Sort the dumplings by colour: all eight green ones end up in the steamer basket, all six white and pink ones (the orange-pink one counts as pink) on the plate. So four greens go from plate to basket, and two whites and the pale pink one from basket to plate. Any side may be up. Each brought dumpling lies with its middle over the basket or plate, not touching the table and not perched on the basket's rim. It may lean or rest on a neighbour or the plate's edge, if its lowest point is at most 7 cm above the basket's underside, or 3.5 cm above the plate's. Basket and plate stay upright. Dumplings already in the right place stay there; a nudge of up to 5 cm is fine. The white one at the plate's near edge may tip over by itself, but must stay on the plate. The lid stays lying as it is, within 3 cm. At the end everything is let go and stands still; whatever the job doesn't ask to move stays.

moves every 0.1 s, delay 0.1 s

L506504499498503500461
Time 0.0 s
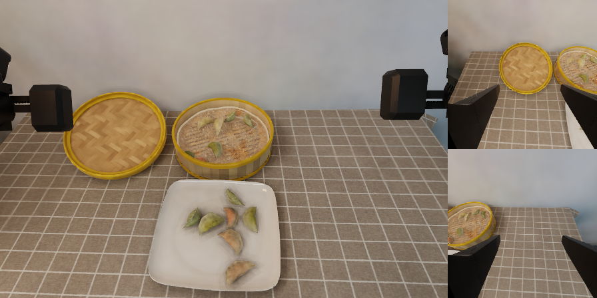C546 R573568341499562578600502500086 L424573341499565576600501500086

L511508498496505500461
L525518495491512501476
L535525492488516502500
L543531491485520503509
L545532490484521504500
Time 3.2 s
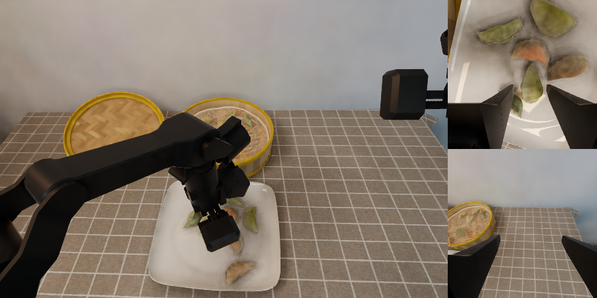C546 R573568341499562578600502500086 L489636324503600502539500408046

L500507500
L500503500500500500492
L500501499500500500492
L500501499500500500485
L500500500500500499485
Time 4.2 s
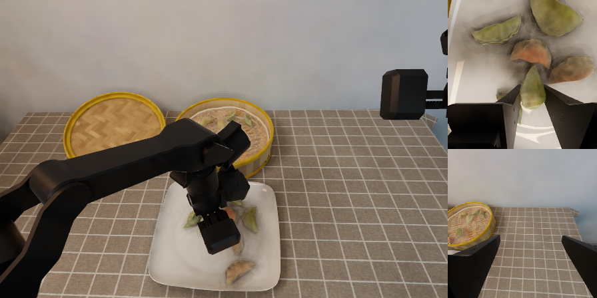C546 R573568341499562578600502500086 L490637324504600502539500408025

L499460499500500500492
L499466499
L499477500
L499491500
L500497500
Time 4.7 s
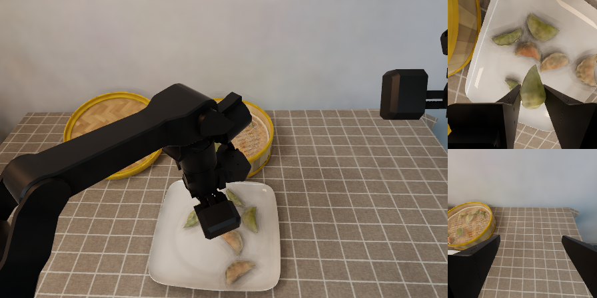C546 R573568341499562578600502500086 L489622324504600502539500408025

hold
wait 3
L502497507501498497490
L504495515502496495490
L511490532504490491490
L516488545505486487490
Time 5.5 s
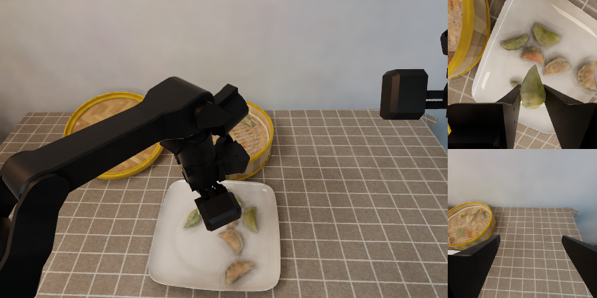C546 R573568341499562578600502500086 L491621329508600504543500410025

L519485554507483484490
L520486557508483484490
L518488553509484486490
L516492548510486487490
L515500545510487488490
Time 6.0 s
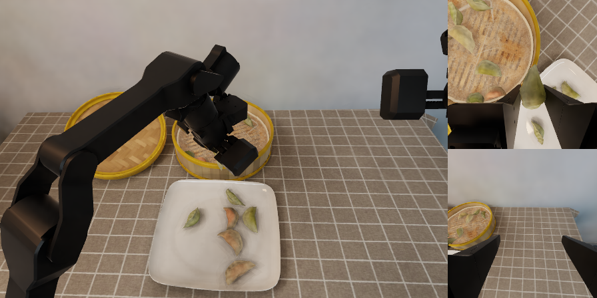C546 R573568341499562578600502500086 L501616357530592525568498427025

L516507544509488488490
L512517532505491493490
L508523520501495498490
L505523509
L504520504
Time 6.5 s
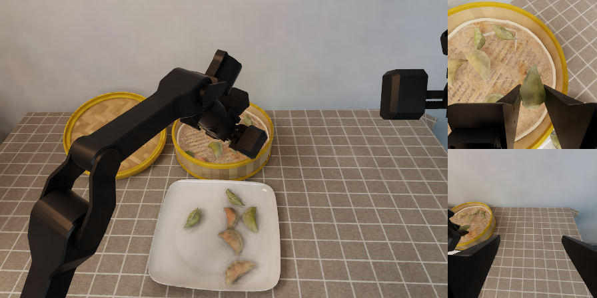C546 R573568341499562578600502500086 L506623371535586536577496436025

L502514502
L502509501
L500503501500500500520
L500502500499500500520
L500502499499500500515
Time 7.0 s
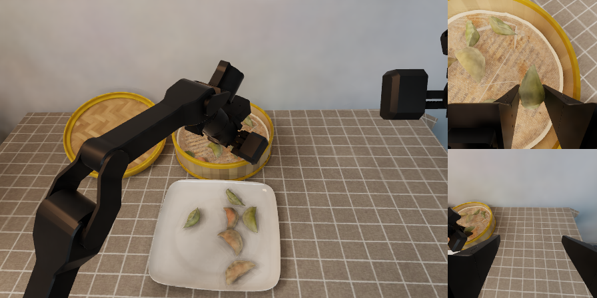C546 R573568341499562578600502500086 L507628372535586537577496436038

hold
hold
hold
hold
L498490499
L495481498501500500500
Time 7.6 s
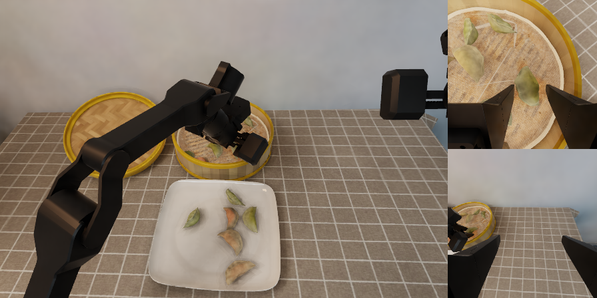C546 R573568341499562578600502500086 L507628372535587536577496436044

L479475507506505502500
L465473517511510503500
L454483527515514503500
L452490531517515502500
L454496531516514501500
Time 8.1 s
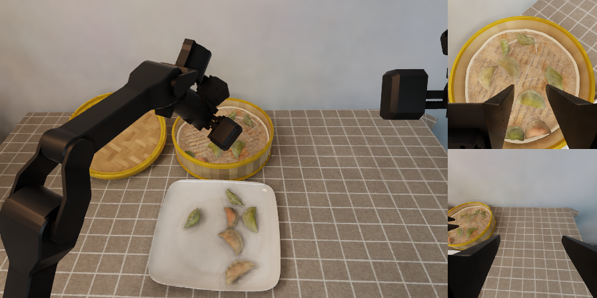C546 R573568341499562578600502500086 L492618379539581544567508426044

L457495529515513500500
L470495520510510499500
L482497512506507499500
L494499504503503499500
L498501502
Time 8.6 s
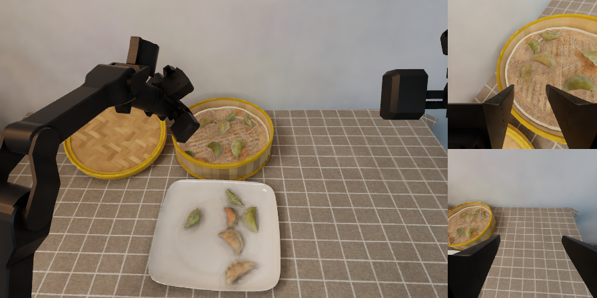C546 R573568341499562578600502500086 L476616390548572550554521418044

hold
hold
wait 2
L505502505
L508504510
L514514515499500499500
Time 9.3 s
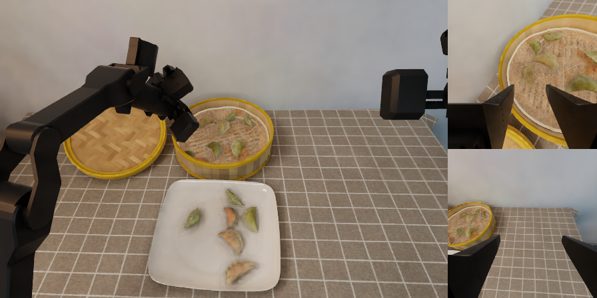C546 R573568341499562578600502500086 L477616392549571551554521418044

L517520517
L513522515
L511521511
L508517507
L506514506
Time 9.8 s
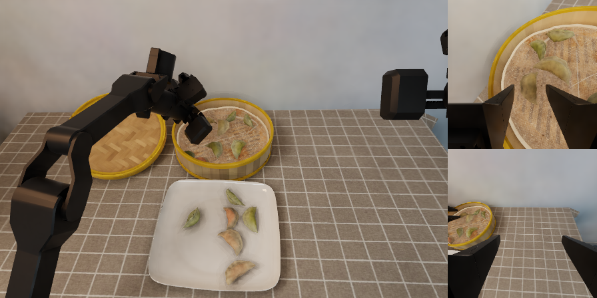C546 R573568341499562578600502500086 L483626398549571550553520418044

L504509504
L503506503
L501503502500499500492
L500502501500499500492
L500500500500500500485
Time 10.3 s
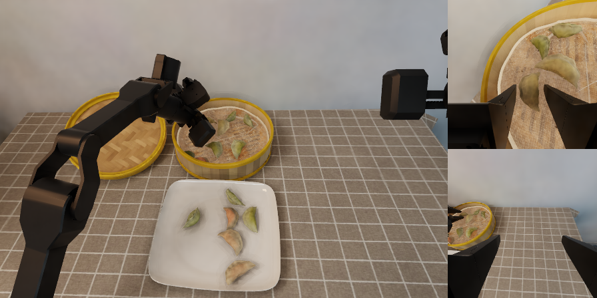C546 R574568341499562578600502500086 L484629400549571550554520418035

L501501500500500500485
L501500499500500500485
L501501499500500500485
L499495499500500500485
L498490497500500500492
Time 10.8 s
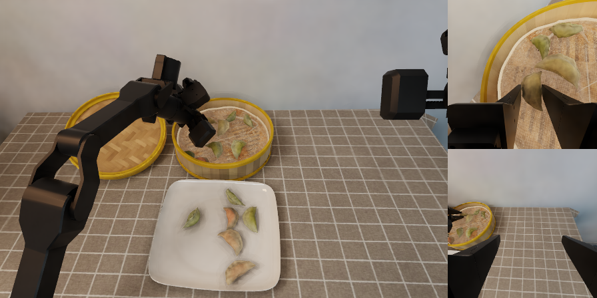C546 R574568341499562578600502500086 L484629399549571550554520419025

L495479495500500500492
L494471493501500500492
L494474495
L497483496
L498493498
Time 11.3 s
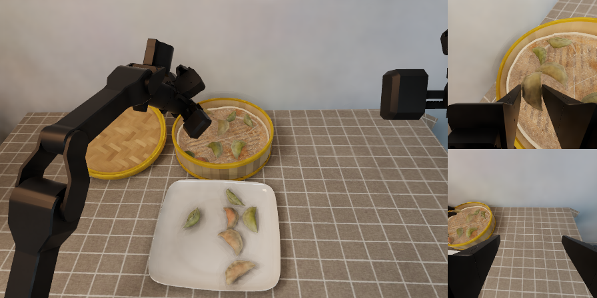C546 R574568341499562578600502500086 L482619397548571551555521419025

L499498500
hold
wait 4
L501500492
L502499483500499500490
L501499465499496500490
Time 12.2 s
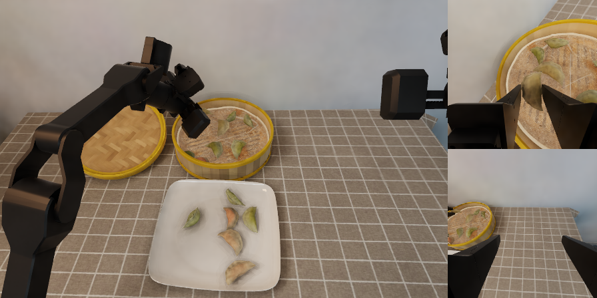C546 R574568341499562578600502500086 L482618395549571551555521419025

L502497450498494501490
L503497439497494501490
L502497435497494501490
L502499432496494501490
L502501433496493501490
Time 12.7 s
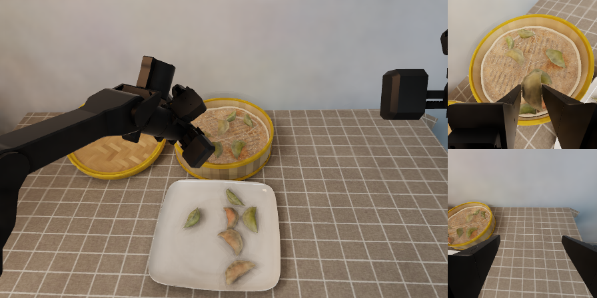C546 R574568341499562578600502500086 L483616368543574552561519423025

L502501433496493501490
L502503433496493501490
L503506432496493501490
L502507433497493500490
L502510435497493500490
